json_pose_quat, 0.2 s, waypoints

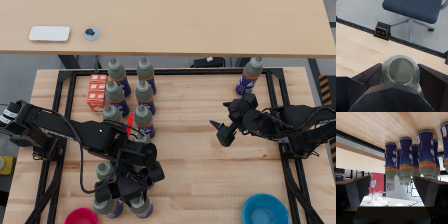R 72 -159 216, 52 67 -53, -79 62 1, 77. L -201 103 234, -62 -22 -75, -34 94 1, 39. Camera -293 4 1018, 42 1 -91, -1 -100 -1
{"right": {"position": [0.072, -0.159, 0.216], "rotation": [0.435, -0.381, 0.787, 0.214], "gripper": 0.077}, "left": {"position": [-0.201, 0.103, 0.234], "rotation": [0.347, 0.161, -0.922, 0.057], "gripper": 0.039}}

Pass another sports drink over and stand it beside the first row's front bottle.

{"right": {"position": [0.134, -0.206, 0.209], "rotation": [0.454, -0.292, 0.826, 0.161]}, "left": {"gripper": 0.000}}
